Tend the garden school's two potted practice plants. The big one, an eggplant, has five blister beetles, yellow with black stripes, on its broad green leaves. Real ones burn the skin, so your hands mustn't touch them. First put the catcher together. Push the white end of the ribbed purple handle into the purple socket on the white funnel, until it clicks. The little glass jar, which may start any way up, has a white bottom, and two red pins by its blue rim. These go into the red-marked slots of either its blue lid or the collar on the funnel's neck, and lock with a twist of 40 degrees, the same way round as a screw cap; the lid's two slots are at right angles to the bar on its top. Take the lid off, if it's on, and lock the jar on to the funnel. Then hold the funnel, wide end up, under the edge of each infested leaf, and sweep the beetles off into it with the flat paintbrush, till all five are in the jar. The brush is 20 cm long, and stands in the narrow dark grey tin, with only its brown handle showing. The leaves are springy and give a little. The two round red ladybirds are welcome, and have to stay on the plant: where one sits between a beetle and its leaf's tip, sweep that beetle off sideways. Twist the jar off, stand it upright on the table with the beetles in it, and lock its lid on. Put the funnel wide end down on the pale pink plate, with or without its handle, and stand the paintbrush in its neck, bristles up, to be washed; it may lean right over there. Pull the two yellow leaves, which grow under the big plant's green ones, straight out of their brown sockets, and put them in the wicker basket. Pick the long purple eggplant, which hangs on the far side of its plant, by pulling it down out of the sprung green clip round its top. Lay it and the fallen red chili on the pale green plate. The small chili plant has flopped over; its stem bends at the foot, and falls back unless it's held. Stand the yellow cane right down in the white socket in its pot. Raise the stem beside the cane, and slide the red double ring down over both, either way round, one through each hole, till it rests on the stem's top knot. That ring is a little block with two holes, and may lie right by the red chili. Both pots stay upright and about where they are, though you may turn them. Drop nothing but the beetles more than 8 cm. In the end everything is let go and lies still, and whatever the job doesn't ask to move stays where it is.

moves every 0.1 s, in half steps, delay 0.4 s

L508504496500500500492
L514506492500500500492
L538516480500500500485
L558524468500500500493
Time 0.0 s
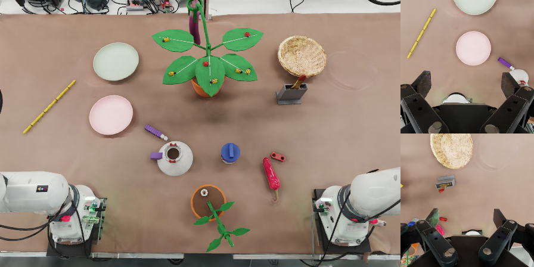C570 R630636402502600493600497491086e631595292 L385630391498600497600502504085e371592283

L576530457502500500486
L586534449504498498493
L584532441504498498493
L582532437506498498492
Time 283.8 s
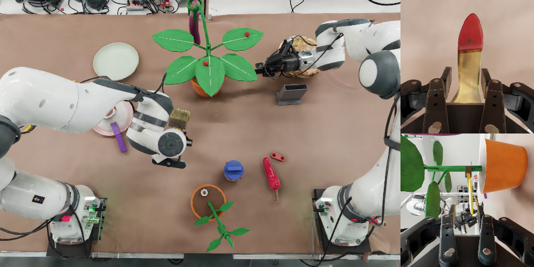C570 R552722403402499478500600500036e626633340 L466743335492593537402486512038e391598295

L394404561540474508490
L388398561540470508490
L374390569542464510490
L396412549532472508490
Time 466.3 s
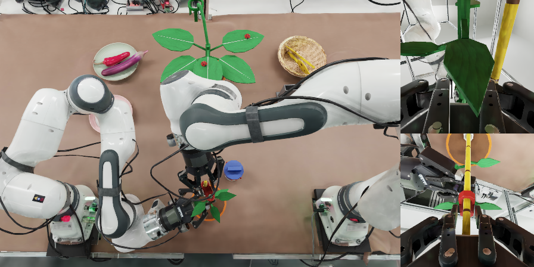C570 R500687272524578441592502540034e599603293 L504702272588475540459503591026e405671345

R498490502 L422516463
R496486504 L412514457
R494482508 L408514457
R492470516 L418512461
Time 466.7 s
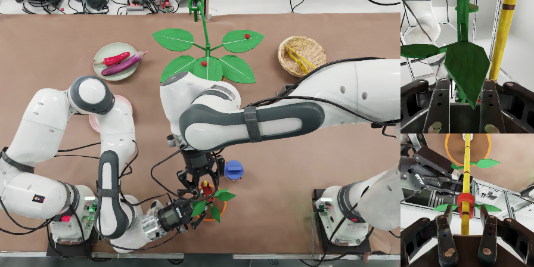C570 R501688272524577441592502540047e599603294 L502703271588476541459503591026e406671344

R488458524 L428508463
R484442538 L446504470
R480430546 L458502476
R476422554 L470500484
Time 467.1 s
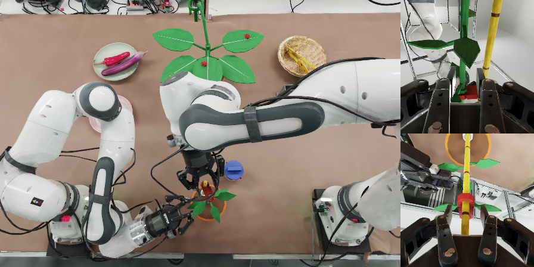C570 R501688272524577441592502540047e599603294 L491707266588475540460504591026e411673342

R474422554 L478500488
R476440540 L482498492e502522498
R476446536498506496500 L482498492e502522498
R478454530498506496500 L482498490
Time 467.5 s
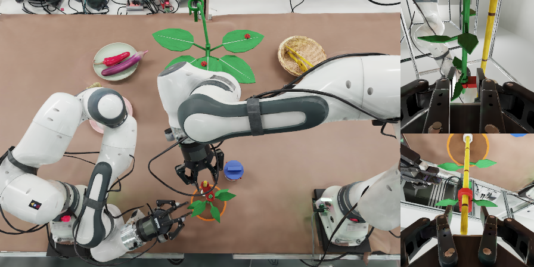C570 R500682276524578442591503541047e599603294 L485708263588474539460503592026e415674339

R480454528498506496500 L484500488
R484460524500506496500 L484500488
R484462520500504496500 L484500490
R486466518500504496500 L484500490
